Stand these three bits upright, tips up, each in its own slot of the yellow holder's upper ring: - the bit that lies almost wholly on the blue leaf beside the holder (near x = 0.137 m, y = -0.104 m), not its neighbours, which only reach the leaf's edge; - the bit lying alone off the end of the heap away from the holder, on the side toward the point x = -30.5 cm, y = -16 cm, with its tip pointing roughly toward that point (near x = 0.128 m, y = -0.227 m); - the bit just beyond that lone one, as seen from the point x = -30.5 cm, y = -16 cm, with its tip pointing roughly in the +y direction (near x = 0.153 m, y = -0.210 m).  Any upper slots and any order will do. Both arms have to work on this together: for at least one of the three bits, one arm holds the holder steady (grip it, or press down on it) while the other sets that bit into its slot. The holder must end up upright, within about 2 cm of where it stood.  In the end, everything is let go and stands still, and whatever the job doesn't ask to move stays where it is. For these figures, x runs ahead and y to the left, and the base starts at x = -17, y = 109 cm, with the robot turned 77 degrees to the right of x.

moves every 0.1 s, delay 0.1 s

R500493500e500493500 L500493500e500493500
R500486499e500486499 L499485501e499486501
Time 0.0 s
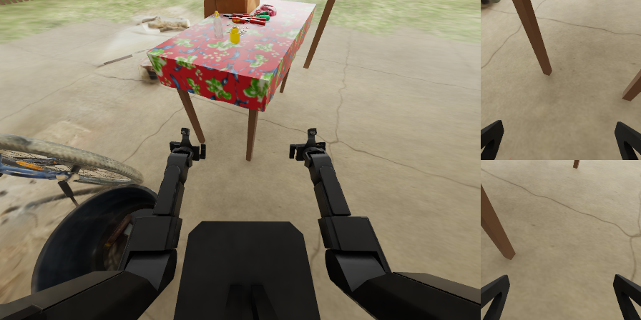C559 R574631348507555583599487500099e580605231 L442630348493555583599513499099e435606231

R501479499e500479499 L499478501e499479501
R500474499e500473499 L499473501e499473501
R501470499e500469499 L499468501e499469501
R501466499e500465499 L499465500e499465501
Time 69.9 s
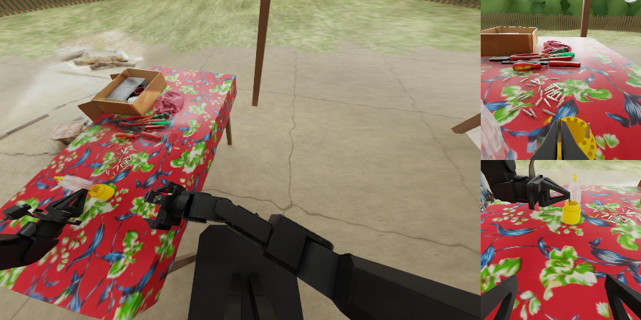C559 R430607273404527511511499599083e550606246 L366613287525507596597500475003e368531240

L500501498
L500501498
L500500497
L500500497
L501500498
L500500498
hold
L500500498
L500501499
hold
L500501499
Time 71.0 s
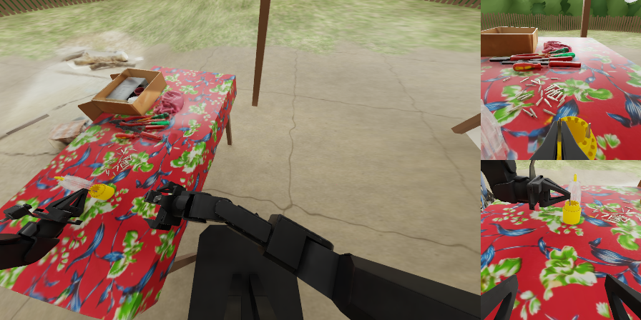C559 R430607273404527511511499599083e550606246 L366613287525506596597500475003e368532241

L500500499500500500514
L500500499500500500505
L500500499500501500507
hold
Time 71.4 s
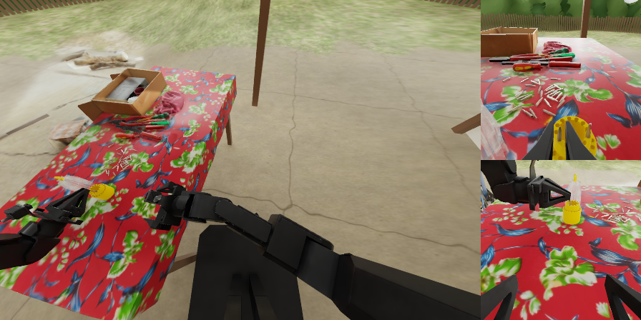C559 R430607273404527511511499599083e550606246 L366613287526506597597500474009e368532241

L498498492
L497497486
L497489483
L497480484e495475486
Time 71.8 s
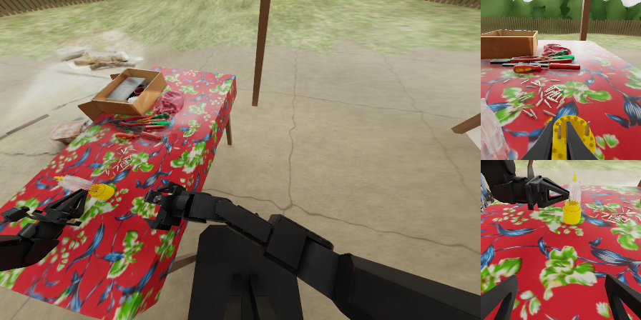C559 R430607273404527511511499599083e550606246 L365611284526505596596500474011e368527239

L499468500493500502500e493457483
L505465518489501502500
L514458541488504502500
L517460553485505504500
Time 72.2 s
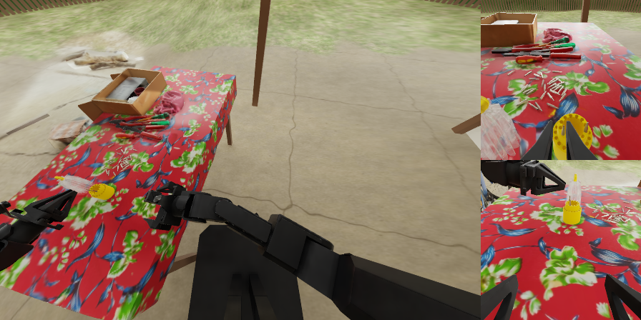C559 R430607273404527511511499599083e550606246 L364605287526529592596500473011e366516234

L519463559486506505500
L520469559486508506500
L520477561485510507500
L520481563485511507500
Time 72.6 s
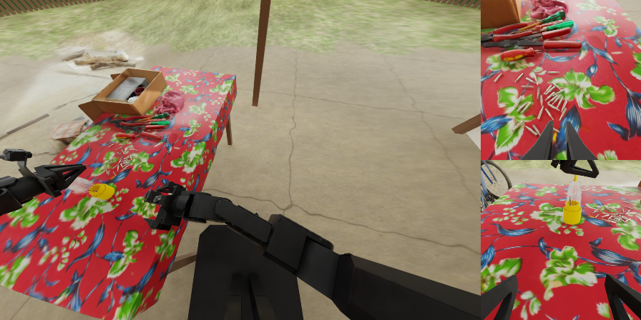C559 R430607273404527511511499599083e550606246 L370599307530559575593500463011e367509231

L516486563486511508500
L509487558487512511500
L503487549488513513500
L501489543489515512500
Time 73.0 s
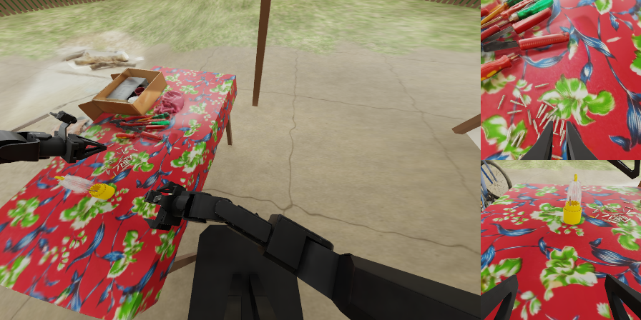C559 R430607273404527511511499599083e550606246 L377599326532582548582501443011e367519240

L499493533489517513500
L496495529490518515500
L496497522490520515500
L497500520489520514500
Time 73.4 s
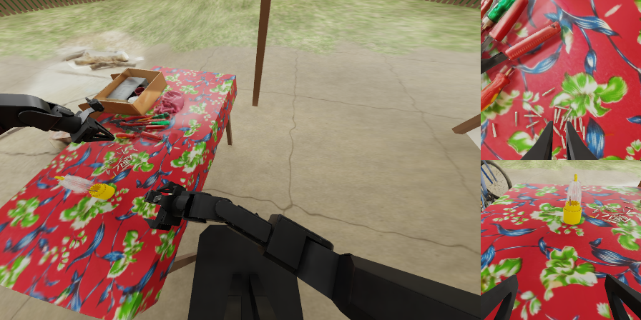C559 R430607273404527511511499599083e550606246 L378600334523595521559504419011e373527257

L498505516490521513500
L499506515493523512500e522501540
L501507510496525508500
L506507510499526505500
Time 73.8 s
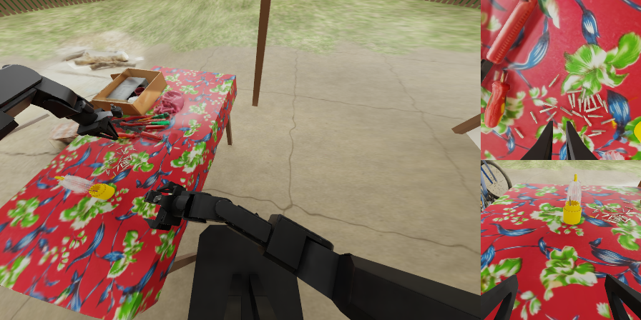C559 R430607273404527511511499599083e550606246 L376606338509600503526501404011e381527273

L506508506499530506500
L508514503499533507500
L509518500498527505500
L507520499498522504500
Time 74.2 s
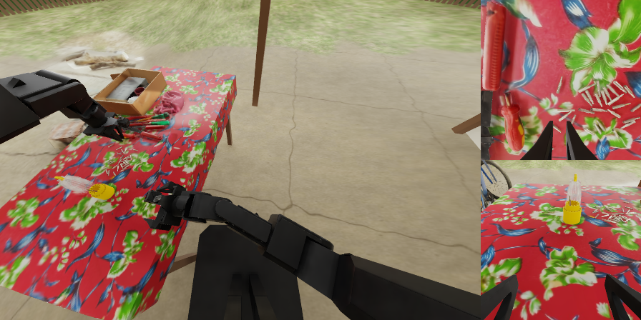C559 R430607273404527511511499599083e550606246 L376613339502600500487500401011e385525279

L504522501500516503500
L506525500499511500500
L504517497498506500500
L499510493497501502500
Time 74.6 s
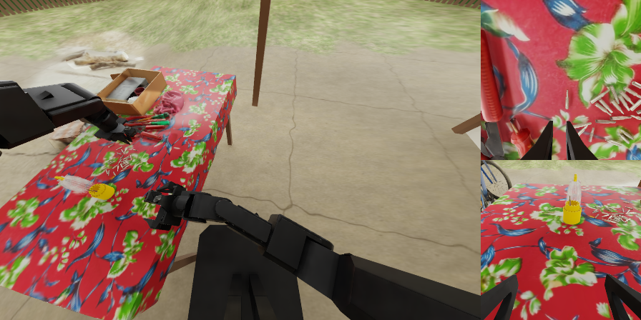C559 R430607273404527511511499599083e550606246 L379620340501600500470501404011e387526282

L495501496
L496500497
L496499497
L496500497
L496500497
L497500498
L498500498
hold
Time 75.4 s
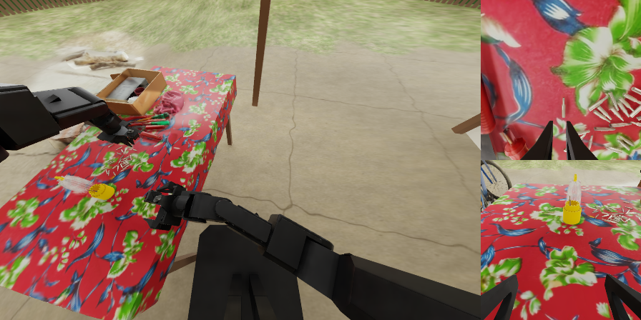C559 R430607273404527511511499599083e550606246 L378621340500600500471500404011e388528283

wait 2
L499505498
L498509499
L499508499
L501506500
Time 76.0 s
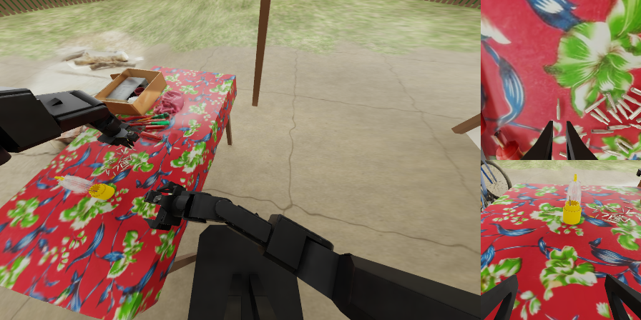C559 R430607273404527511511499599083e550606246 L376624338499600499472499404011e388529283

L505506503
L505508503
L504506503
L504504503
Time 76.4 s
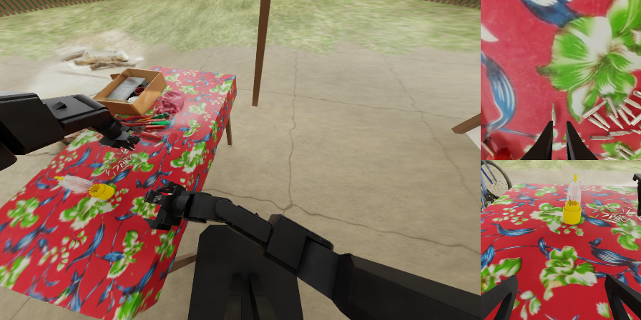C559 R430607273404527511511499599083e550606246 L376626338499600499471499404011e389530283

L504504503
L505504503
L506504503
L506502504
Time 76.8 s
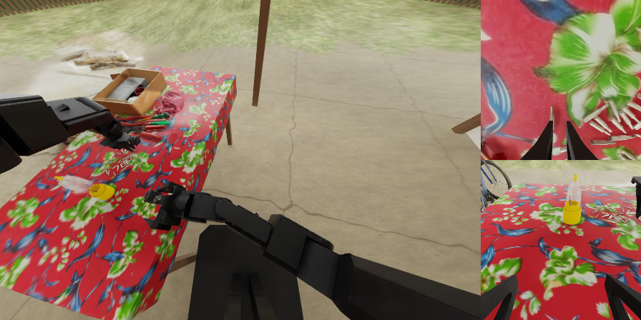C559 R430607273404527511511499599083e550606246 L376628338499600499471499404011e389531283

L505500504
L506499504
L505499504
L506499503
L505499503
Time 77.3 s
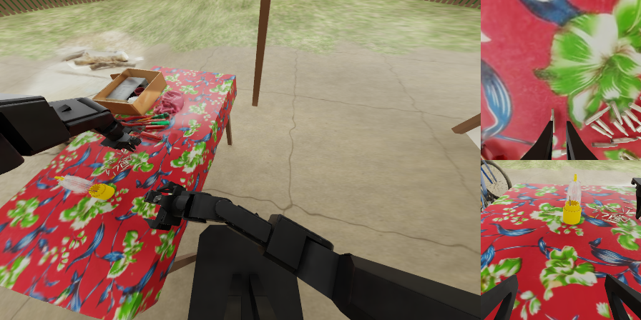C559 R430607273404527511511499599083e550606246 L376628338499600499471499404011e390532284

L504499502
L503499502
L502499502
hold
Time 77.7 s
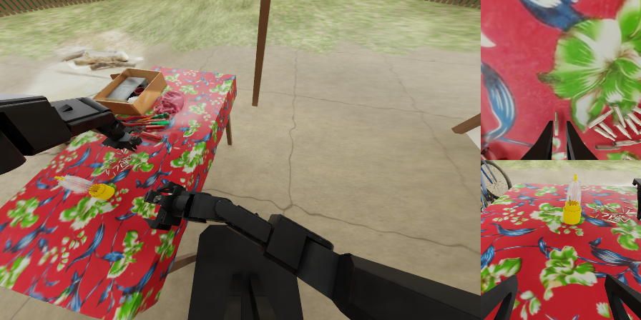C559 R430607273404527511511499599083e550606246 L377628339500600499471499404011e390532284

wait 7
L501499500
L502500501
L502500501
L502501501
L501501500
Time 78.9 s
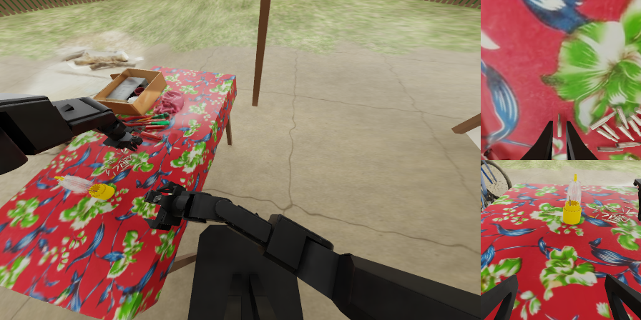C559 R430607273404527511511499599083e550606246 L378628339500600500471500404011e390532284

L501502499
L501503499
L500503499
L500502500
